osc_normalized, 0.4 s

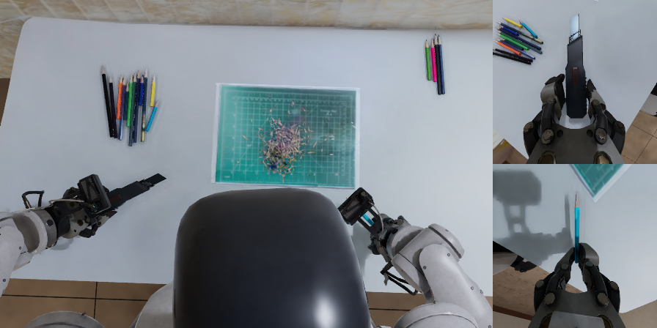R 197 -264 50, 25 13 -96, 67 -73 8, 6. L 259 293 61, 36 -58 -73, -90 -42 -12, 37. Camera 128 7 1313, 16 0 -99, -2 -100 0

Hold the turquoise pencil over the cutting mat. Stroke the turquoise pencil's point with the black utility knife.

[0.164, 0.119, 0.204, -0.190, -0.080, 0.386, 1.00, 0.133, -0.204, 0.220, 0.065, -0.297, -0.266, 1.00]
